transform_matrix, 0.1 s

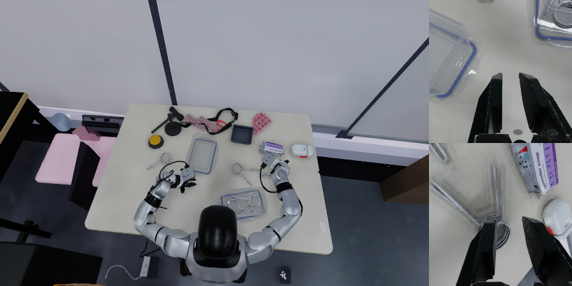R 412 -274 90, 52 -7 -85, 71 -52 47, 26. L 295 122 103, 22 -67 -70, -95 -33 2, 18. Camera -98 10 1175, 49 3 -87, 6 -100 1
right matrix: 0.475 0.712 0.517 0.412 0.853 -0.517 -0.072 -0.274 0.216 0.475 -0.853 0.090; gripper: 0.026
left matrix: 0.240 -0.946 0.220 0.295 -0.662 -0.325 -0.675 0.122 0.710 0.016 -0.704 0.103; gripper: 0.018

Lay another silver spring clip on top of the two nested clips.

right matrix: 0.478 0.710 0.517 0.411 0.852 -0.517 -0.079 -0.277 0.212 0.479 -0.852 0.091; gripper: 0.027
left matrix: 0.239 -0.946 0.220 0.294 -0.662 -0.325 -0.675 0.122 0.710 0.016 -0.704 0.103
